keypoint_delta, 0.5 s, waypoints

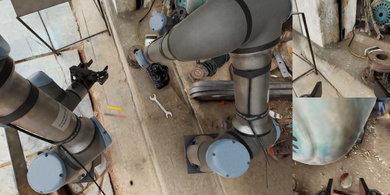R 242 826 624, 55 71 44, 63 -1 -78, 44. L -202 752 359, 36 37 86, 92 0 -39, 81. Camera 909, 4 97 25, 100 -4 0

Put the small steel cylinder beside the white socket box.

R512516510525500469475500531 L501500499496500502504500499
